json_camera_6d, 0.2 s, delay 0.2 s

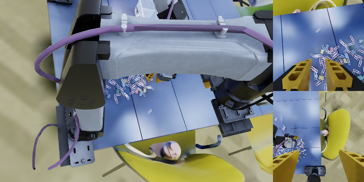R 191 34 455, 7 32 95, 21 92 -33, 93. L 65 -44 732, -29 84 46, -91 -10 -39, 30. Camera 626, 38 -40 -84
{"right": {"position": [0.191, 0.034, 0.455], "rotation": [0.975, -0.220, 0.000, 0.208, 0.922, -0.325], "gripper": 0.093}, "left": {"position": [0.065, -0.044, 0.732], "rotation": [0.281, 0.531, -0.800, -0.915, -0.105, -0.390], "gripper": 0.030}}

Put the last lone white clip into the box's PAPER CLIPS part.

{"right": {"position": [0.191, 0.034, 0.455], "rotation": [0.975, -0.220, 0.000, 0.208, 0.922, -0.325], "gripper": 0.093}, "left": {"position": [0.066, 0.025, 0.707], "rotation": [0.310, 0.333, -0.890, -0.918, -0.137, -0.371], "gripper": 0.030}}
